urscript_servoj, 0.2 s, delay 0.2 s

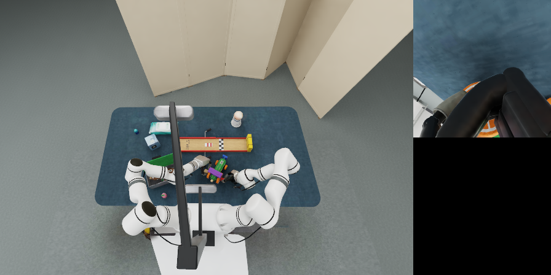R joints 53 -81 11 -120 23 55 -15, 226 -115 44, 0 91 -42, 55 -35 -76, 22, tips -17 97 116, -34 122 143, -32 80 87, -42 81 67, -56 83 55. L joints -58 -101 -26 -101 -7 46 85, 286 -13 43, -51 -31 -80, 81 -49 -32, 35, tips -3 93 121, 13 128 146, 18 80 84, 35 78 77, 50 82 63. Camera -43 -29 1260, 43 1 -90, -2 -100 -2
servoj([0.9193, -1.4130, 0.1934, -2.1012, 0.4021, 0.9592, -0.2636]) # right
rq_move(201) # right
set_thumb([-0.017, 0.097, 0.116]) # right
set_index([-0.034, 0.122, 0.143]) # right
set_middle([-0.032, 0.080, 0.087]) # right
set_ring([-0.042, 0.081, 0.067]) # right
set_little([-0.056, 0.083, 0.055]) # right
servoj([-1.0077, -1.7597, -0.4623, -1.7564, -0.1274, 0.7982, 1.4751]) # left
rq_move(168) # left
set_thumb([-0.003, 0.093, 0.121]) # left
set_index([0.013, 0.128, 0.146]) # left
set_middle([0.018, 0.080, 0.084]) # left
set_ring([0.035, 0.078, 0.077]) # left
set_little([0.050, 0.082, 0.063]) # left

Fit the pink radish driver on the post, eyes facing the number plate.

rq_move(246) # right
set_thumb([-0.017, 0.096, 0.117]) # right
set_index([-0.034, 0.121, 0.143]) # right
servoj([-1.0164, -1.7171, -0.4739, -1.7770, -0.1639, 0.7934, 1.4805]) # left
rq_move(152) # left
